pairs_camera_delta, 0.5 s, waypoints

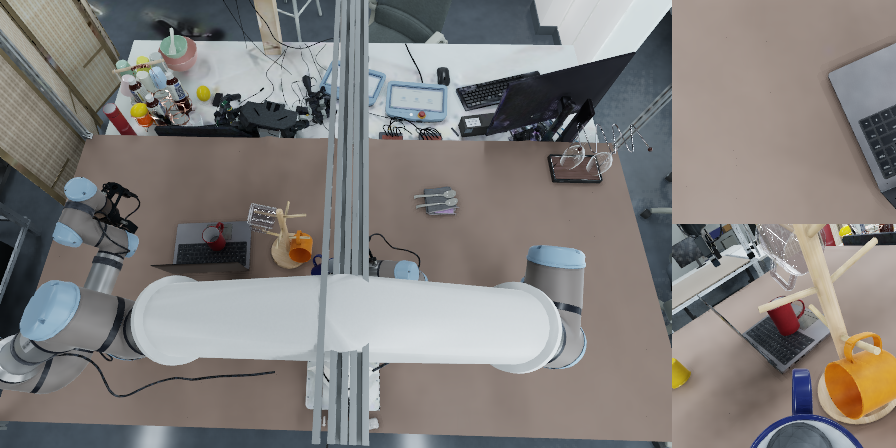R -25 155 1497, -81 2 58, 48 -54 69, 71. L -758 15 1540, -4 37 93, 93 35 -9, 88. Camera 1634, -1 -42 -91

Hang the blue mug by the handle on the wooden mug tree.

R: position x=-142 y=-24 z=-6 rotation rx=+13.8 ry=-10.9 rz=-14.2 grip=-41
